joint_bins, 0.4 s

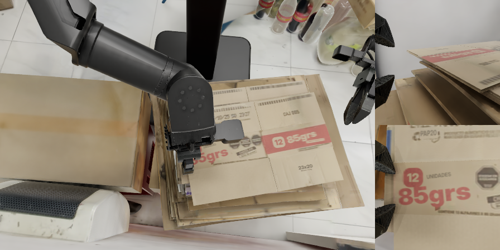R joints -84 -10 111 -86 -27 58 47, 436 -17 169, 1 -5 -100, 96 27 -1, 50. L joints 41 38 28 -77 -71 -43 34, 284 469 174, 91 -32 -27, -26 9 -96, 46. Camera 605 10 944, -32 -3 -95, -10 99 0

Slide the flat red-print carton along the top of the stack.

134 143 121 137 132 136 132 134 128 128 128 128 128 128 128 125
